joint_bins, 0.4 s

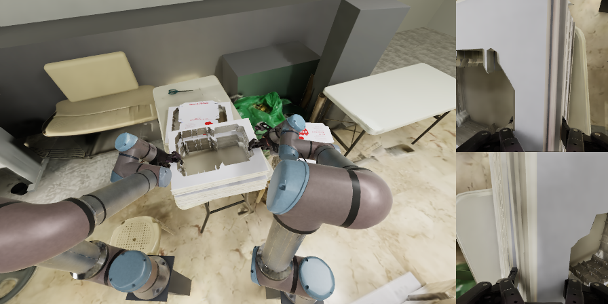R joints 79 -78 114 -134 -58 -18, 581 -140 148, 22 49 -84, -21 87 45, 56. L joints 80 -90 131 -151 -110 -29, 475 265 142, 27 -39 -88, -22 87 -45, 58. Camera -74 -39 958, 62 4 -79, 3 -100 -2

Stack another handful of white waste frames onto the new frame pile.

128 129 129 126 128 128 49 128 129 130 125 128 128 52
